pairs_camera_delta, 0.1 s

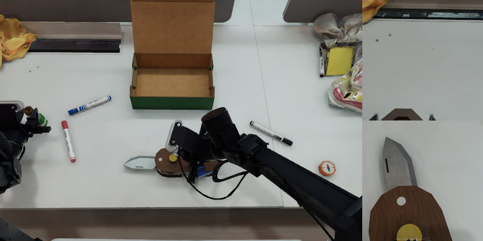R -13 85 791, -69 16 71, 25 -86 44, 0. L -448 -26 868, -2 -70 71, 100 0 2, 26. Camera 848, 1 -46 -89

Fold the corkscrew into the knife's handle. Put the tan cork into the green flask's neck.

R: position x=-1 y=+2 z=-2 rotation rx=-0.5 ry=-0.7 rz=-0.5 | L: position x=+0 y=+4 z=+5 rotation rx=+0.4 ry=-0.1 rz=+0.2 grip=-26
